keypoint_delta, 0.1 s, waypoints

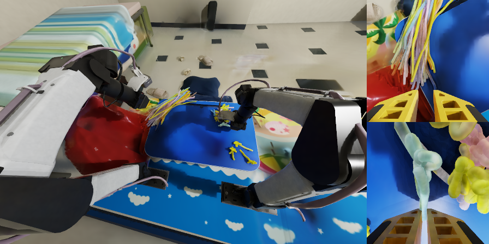R 233 538 234, -1 100 -4, 33 4 94, 3. L -203 352 288, 25 91 34, 82 0 -58, 15. Camera 562, -8 89 45, 100 8 0

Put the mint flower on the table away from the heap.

R498456486500500509498499501 L500500500503500497496500502
